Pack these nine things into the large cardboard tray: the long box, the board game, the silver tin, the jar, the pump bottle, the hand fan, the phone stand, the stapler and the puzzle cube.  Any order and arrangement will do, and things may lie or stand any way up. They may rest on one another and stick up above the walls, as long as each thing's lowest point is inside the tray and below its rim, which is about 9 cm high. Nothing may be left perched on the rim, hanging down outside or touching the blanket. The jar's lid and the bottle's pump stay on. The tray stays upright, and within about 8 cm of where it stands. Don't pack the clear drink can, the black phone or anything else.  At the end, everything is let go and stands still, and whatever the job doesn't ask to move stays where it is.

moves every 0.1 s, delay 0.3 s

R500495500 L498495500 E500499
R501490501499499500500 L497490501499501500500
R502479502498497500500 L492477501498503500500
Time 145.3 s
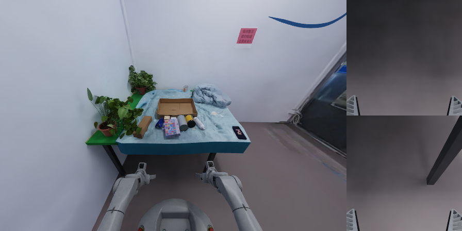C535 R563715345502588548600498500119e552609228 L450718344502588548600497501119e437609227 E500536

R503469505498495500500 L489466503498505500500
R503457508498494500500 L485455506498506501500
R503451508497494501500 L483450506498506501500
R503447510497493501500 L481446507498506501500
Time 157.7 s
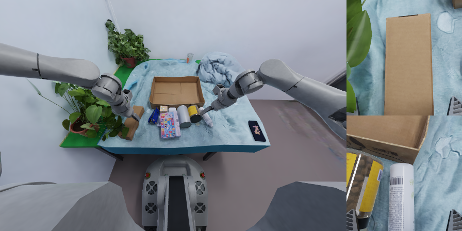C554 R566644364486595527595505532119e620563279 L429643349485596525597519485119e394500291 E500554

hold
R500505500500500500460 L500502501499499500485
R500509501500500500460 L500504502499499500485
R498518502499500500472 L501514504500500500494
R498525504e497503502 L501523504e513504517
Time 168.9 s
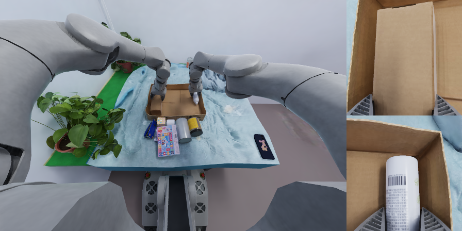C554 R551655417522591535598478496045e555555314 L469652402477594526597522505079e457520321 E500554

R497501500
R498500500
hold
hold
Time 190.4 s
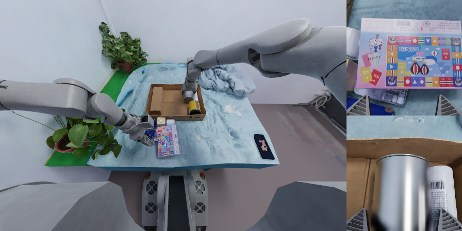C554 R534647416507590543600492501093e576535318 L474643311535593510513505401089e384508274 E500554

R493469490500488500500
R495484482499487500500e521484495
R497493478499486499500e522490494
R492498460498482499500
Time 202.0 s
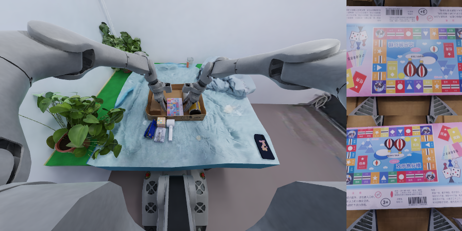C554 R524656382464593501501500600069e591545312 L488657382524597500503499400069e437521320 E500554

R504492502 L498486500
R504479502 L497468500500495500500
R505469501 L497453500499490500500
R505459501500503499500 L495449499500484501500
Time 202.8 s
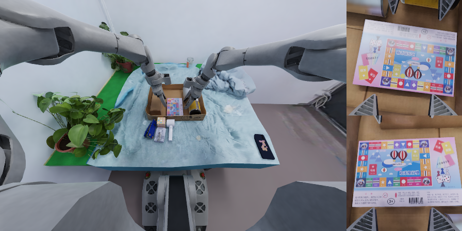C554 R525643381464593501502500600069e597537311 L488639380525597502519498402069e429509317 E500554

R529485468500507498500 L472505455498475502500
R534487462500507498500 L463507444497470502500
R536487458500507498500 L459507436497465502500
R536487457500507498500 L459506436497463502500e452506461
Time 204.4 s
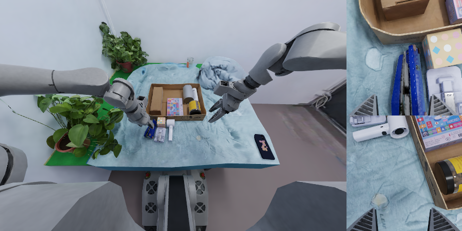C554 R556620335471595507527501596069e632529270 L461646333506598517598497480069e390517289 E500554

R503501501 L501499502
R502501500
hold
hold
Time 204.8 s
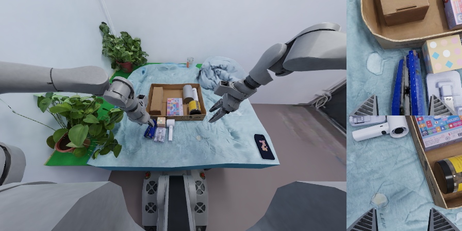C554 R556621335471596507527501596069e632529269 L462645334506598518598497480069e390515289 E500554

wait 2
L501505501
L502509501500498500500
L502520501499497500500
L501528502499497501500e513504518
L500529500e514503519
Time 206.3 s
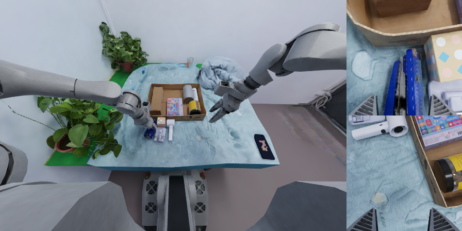C554 R557621335472596507527501596069e632529269 L464659336506598519598497483069e397519298 E500554

L498501499
L498501499
L498501499
hold
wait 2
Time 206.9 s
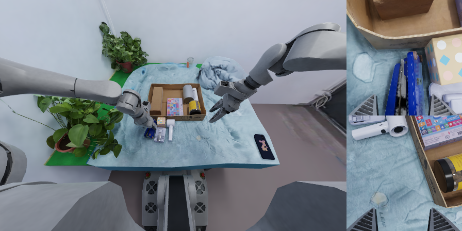C554 R557621335472596507527501596069e632529269 L464659337506598519599498483069e397518298 E500554

L500500499500500500495
L500500500500500500495
L500500500500500500489
L500500500500500500489
L500500500500500500489
L500500500500500500489
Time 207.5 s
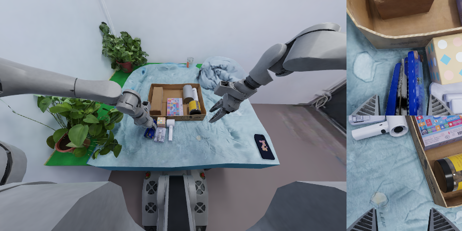C554 R557621335472596507527501596069e632529269 L463659337506598519599498483060e397518298 E500554

L500500500500500500495
L500500500500500500489
L500500500500500500489
L500500500500500500495
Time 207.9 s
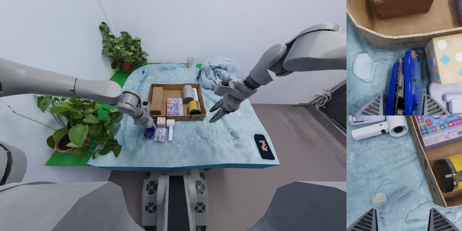C554 R557621335472596507527501596069e632529269 L463659337506598519599497483050e397518298 E500554

L500500500500500500495
L500500500500500500495
L500500500500500500505
hold
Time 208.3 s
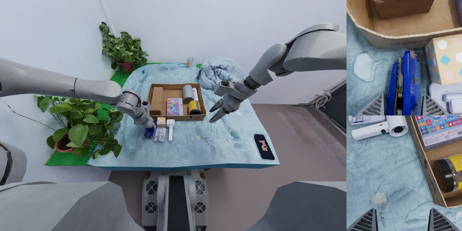C554 R557621335472596507527501596069e632529269 L463659337506598519599497483049e397518298 E500554

hold
L500492498
L500485497
L501467495500499499500
L501451494501498499500
L504442500502498500500e493466482
L507441503502497500500e498462486
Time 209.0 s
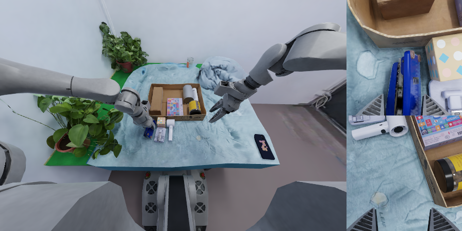C554 R557621335472596507527501596069e632529269 L463655335505598518599497484049e396516296 E500554

L516452522504497500500
L524467533504496500500
L534485545502496500500
L540496553502496500500e557479543
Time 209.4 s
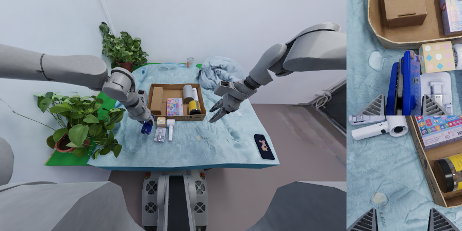C554 R557621335472596507527501596069e632529269 L465635334505598519599497489049e395505292 E500554

L545502555501496500500e565484542
L545499558502497501500
L546504556502496501500
L544512550501495500500
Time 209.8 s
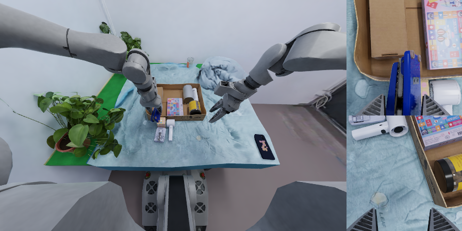C554 R557621335472596507527501596069e632529269 L478629352504598521600496496049e409498303 E500554

L535527538
L527539527e543528518
L516540513
L508535506
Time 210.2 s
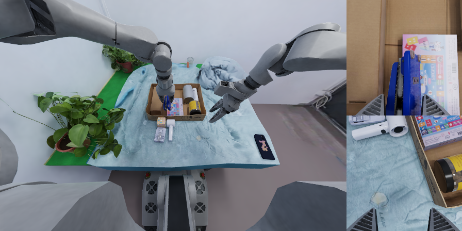C554 R557621335472596507527501596069e632529269 L494630375502597524600497503049e431500315 E500554

L503524501
L502516500
L502507500
L501503500
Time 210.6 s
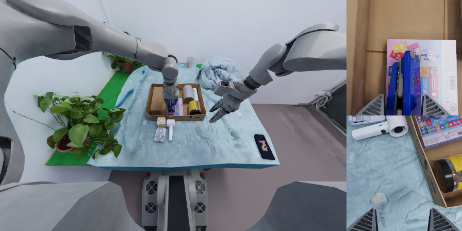C554 R557621335472596507527501596069e632529269 L499645381502597524600497503049e442509319 E500554

hold
hold
hold
hold
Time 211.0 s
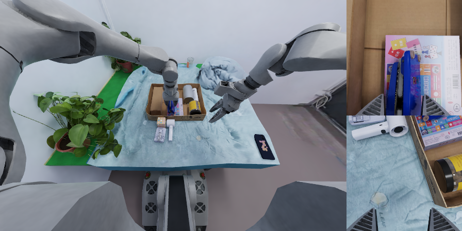C554 R557621335472596507527501596069e632529269 L500647381502597524600497503049e443510320 E500554

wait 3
L501500500500500500520
L501500500500500500520
L500500500500500500514
hold
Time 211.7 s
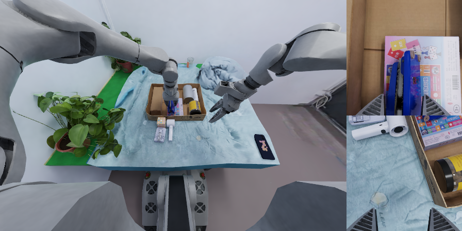C554 R557621335472596507527501596069e632529269 L500647381503597524600497503052e443510320 E500554

hold
hold
hold
L500494500
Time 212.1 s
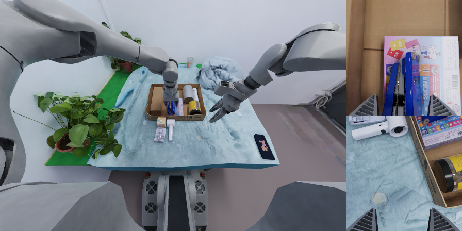C554 R557621335472596507527501596069e632529269 L500647381503597524600497502068e443510319 E500554

L500487500
L500471500
L500459500
L500461494
L499468487500501501500
L499482470499501500500
L500492458
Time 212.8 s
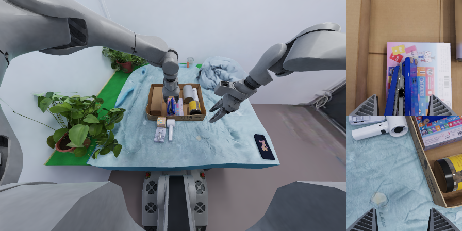C554 R557621335472596507527501596069e632529269 L500636380503597524600497503068e440504318 E500554

L498499444499501500500
L498500436
L498508435499501500500
L498517438
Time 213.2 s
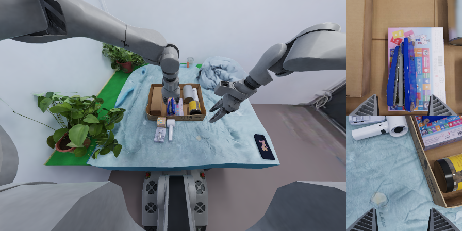C554 R557621335472596507527501596069e632529269 L500630367503597523600497501068e435498315 E500554

L498527450499501500500e507506504
L499533460e515511508
L502525477
L502518485
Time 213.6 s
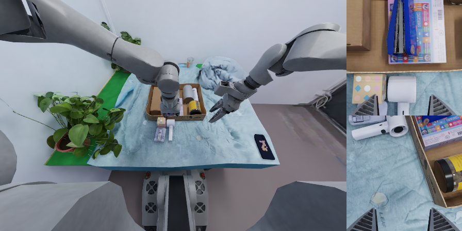C554 R557621335472596507527501596069e632529269 L499636342503597522600497500068e430498314 E500554

L501510493
L500504496e505498501
Le504496500
hold
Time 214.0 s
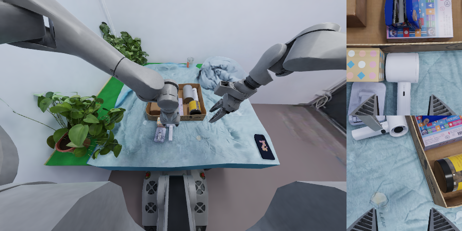C554 R557621335472596507527501596070e632529269 L499644334503597522600497500068e434502316 E500554

hold
hold
hold
hold
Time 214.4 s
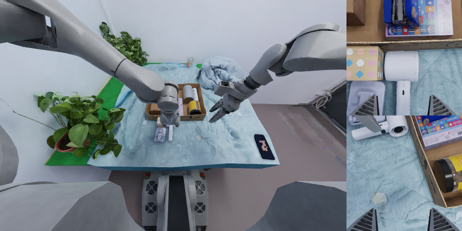C554 R557621335472596507527501596070e632529269 L499645334503597522600497499068e435501316 E500554

hold
L500505501499500500478
L500510502499500500478
L500520503499500501490
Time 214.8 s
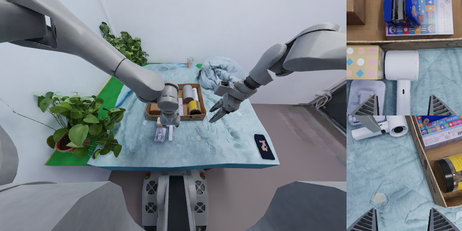C554 R557621335472596507527501596070e632529269 L499645334503598522600497499068e436502316 E500554

L500527503
L501528503
L501525503
L501518504
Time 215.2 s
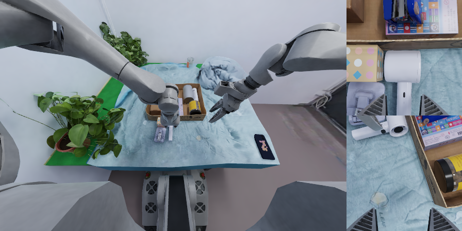C554 R557621335472596507527501596070e632529269 L499650335503598521600497500044e437504317 E500554

L501513504
L501507503
L500503502
L500501502
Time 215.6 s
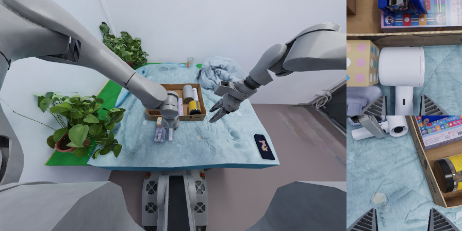C554 R557621335472596507527501596070e632529269 L499659335502598520600498500045e440510319 E500554

L501501502
L501501502
L501501503
L500500502
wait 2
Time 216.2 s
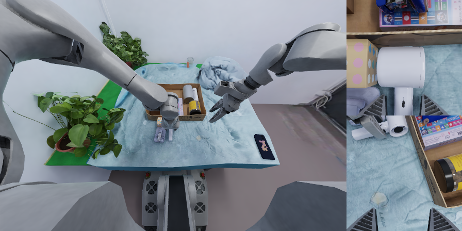C554 R557621335472596507527501596070e632529269 L499660336502598520600498499045e440511319 E500554

hold
L500500500500500500495
L500500500500500500495
L500500500500500500489
L500500500500500500489
L500500500500500500489
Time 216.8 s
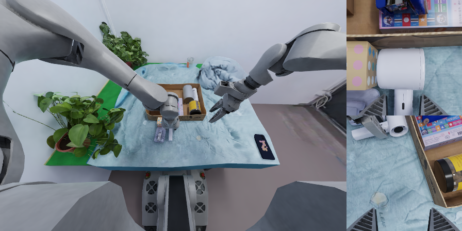C554 R557621335472596507527501596070e632529269 L499660336502598521600498499041e440511319 E500554

L500500500500500500489
L500500500500500500489
L500500500500500500489
L500500500500500500495
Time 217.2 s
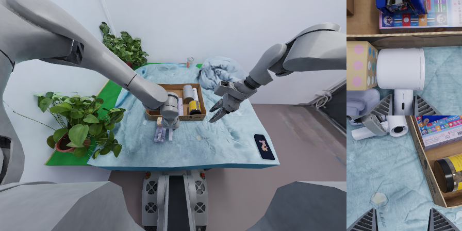C554 R557621335472596507527501596070e632529269 L499660336502598521600498499025e440511319 E500554

L500500500500500500495
L500500500500500500495
L500500500500500500505
hold
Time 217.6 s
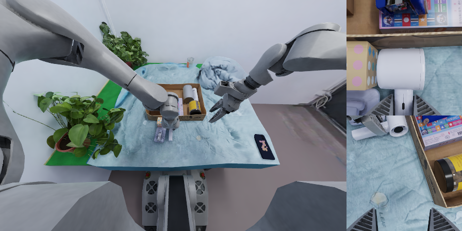C554 R557621335472596507527501596070e632529269 L499660336502598521600498499024e440511319 E500554

hold
L500493498
L500486497
L500466496
L499451495501499500500
L500440498
L501437502
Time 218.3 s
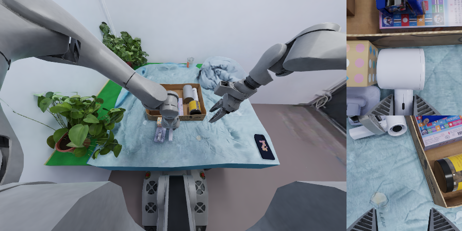C554 R557621335472596507527501596070e632529269 L500654334503598520600498499024e438506318 E500554

L506450518502500500500
L509465531
L514482549502499500500
L519492561
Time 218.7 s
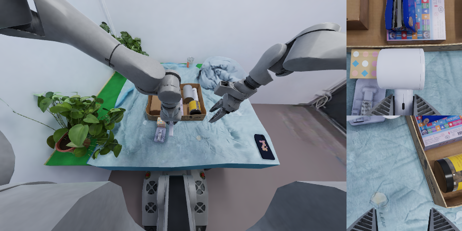C554 R557621335472596507527501596070e632529269 L501634335503598522600497500024e434495314 E500554

L523499564
L525501564500500500500
L524509559501500500500
L522516554
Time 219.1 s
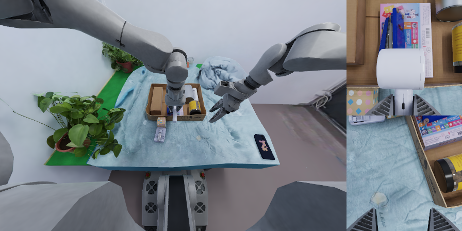C554 R557621335472596507527501596070e632529269 L508627359503597525600497501024e440494314 E500554

L517531539
L513543526e526545509
L507543510e515540507
L503537499
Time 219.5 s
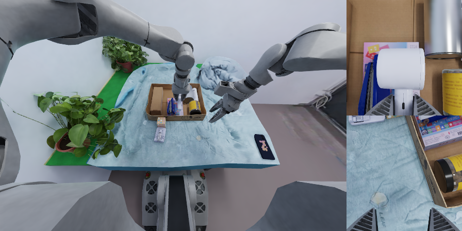C554 R557621335472596507527501596070e632529269 L515631380503597526600497501024e451502318 E500554

L503523497
L501515498
L501507500
L501502500
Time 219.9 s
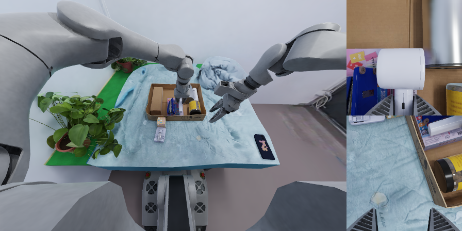C554 R557621335472596507527501596070e632529269 L517645385503597526600497501024e457514320 E500554

hold
hold
hold
L501500499500500501514
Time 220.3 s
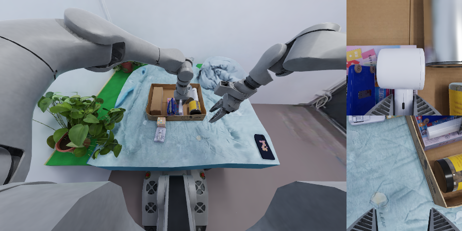C554 R557621335472596507527501596070e632529269 L517648385503597525600497501024e458516320 E500554

L500500500500500501513
L500500499500500500509
hold
hold
hold
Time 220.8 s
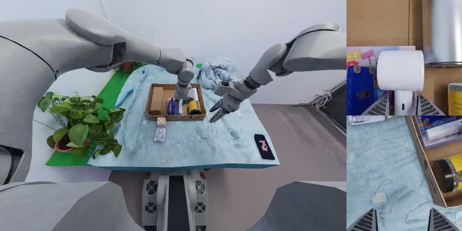C554 R557621335472596507527501596070e632529269 L518648385502597526600497501035e459516320 E500554

L500494501
L500487501
L500472501
L501460500502500500500
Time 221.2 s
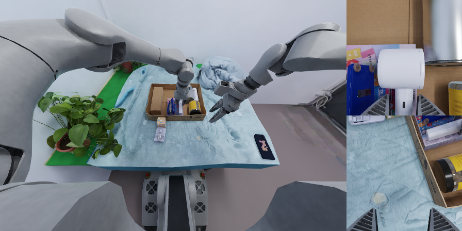C554 R557621335472596507527501596070e632529269 L518648384503597525600497500035e458516320 E500554

L497461496503501500500
L494467492503501500500
L485480479503501499500
L479491467504501499500
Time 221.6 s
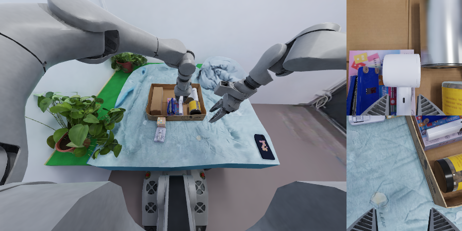C554 R557621335472596507527501596070e632529269 L517636384503596527600497500035e454509319 E500554

L470497456505501500500
L467497450506501499500
L465497446506502499500
L466497445505501499500e468484486
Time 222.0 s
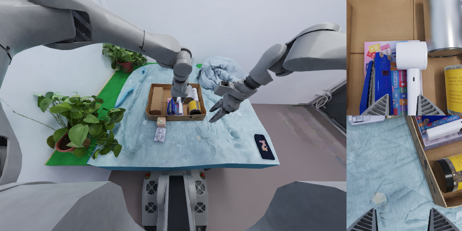C554 R557621335472596507527501596070e632529269 L511631373503595531600497498035e443502317 E500554

L467497445505501499500e477485487
L470495448507502498500
L471505448507502498500
L472516448506502499500
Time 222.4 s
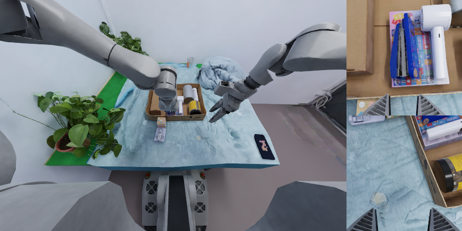C554 R557621335472596507527501596070e632529269 L497632351504592538600498495035e429498313 E500554

L479526458504502499500e539520519
L488531468503502499500
L496525480502502499500
L497520485e539522510
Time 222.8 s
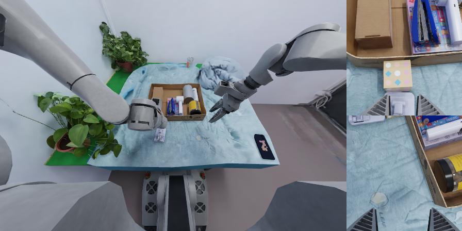C554 R557621335472596507527501596070e632529269 L483637332506588546600497493035e428501314 E500554

L499509495e526509505
L501502499
hold
hold
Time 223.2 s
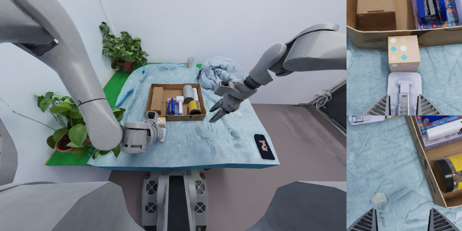C554 R557621335472596507527501596070e632529269 L481646325508587548599496491035e443509319 E500554

hold
L500503501501501500540e509503501
L500506503501501500540e513503501
L502517504500501500532
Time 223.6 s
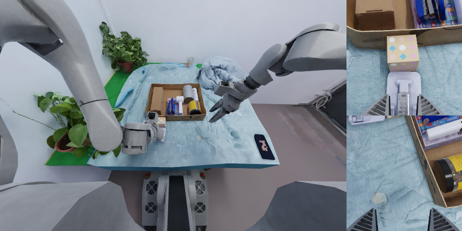C554 R557621335472596507527501596070e632529269 L481646325508587548599496491035e445510319 E500554

L501526505500500501513
L499530503500500501506e514525503
L500529501e514524502
L501521501
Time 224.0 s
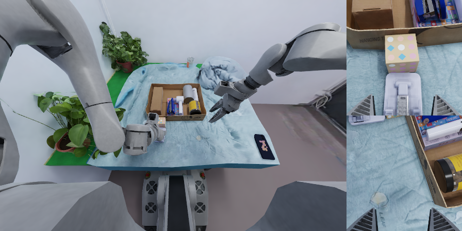C554 R557621335472596507527501596070e632529269 L481650327508587549599496490080e449513320 E500554

L500515500
L499508500
L499503500
hold
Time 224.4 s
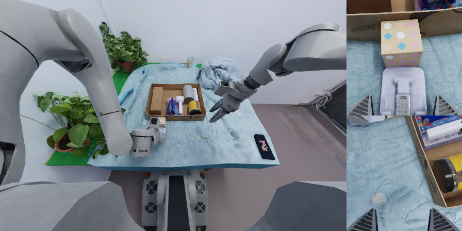C554 R557621335472596507527501596070e632529269 L481660327508587549599497489083e452521321 E500554

hold
L500500501500500500495
L500500500500500500495
L500500500500500500489
L500500500500500500489
